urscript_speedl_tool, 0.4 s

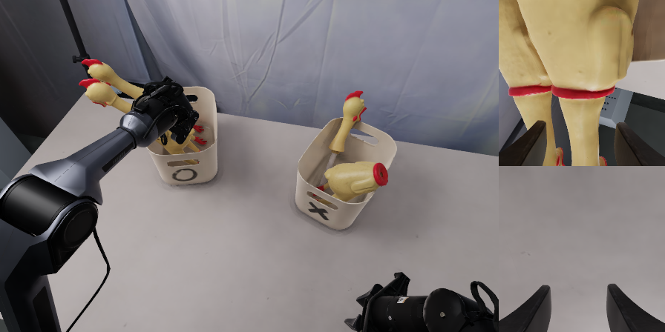R 204 640 149, -28 93 25, -62 2 -78, 40. L -248 505 549, -53 61 59, -47 36 -80, 48. Camera 723, 0 79 61, 100 0 0

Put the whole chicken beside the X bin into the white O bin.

speedl(in_tool([0.000, 0.000, 0.000, 0.00, 0.00, 0.00]), a=5) # right
rq_move(153) # right
speedl(in_tool([-0.048, -0.034, -0.181, 0.53, -0.20, -0.45]), a=5) # left
rq_move(131) # left
